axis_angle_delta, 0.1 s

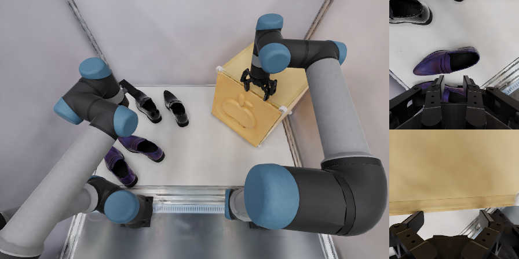R 434 -243 367, -14 -11 -98, -69 -70 17, 85. L 331 301 322, 2 -2 -100, -67 -75 0, 30. Camera -79 8 960, 50 2 -87, 1 -100 -2

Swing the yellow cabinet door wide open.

right position: -0.8 0.9 -0.2; rotation: 0.00 0.00 1.00 2.0
left position: 0.0 0.0 0.0; gripper: 3.0
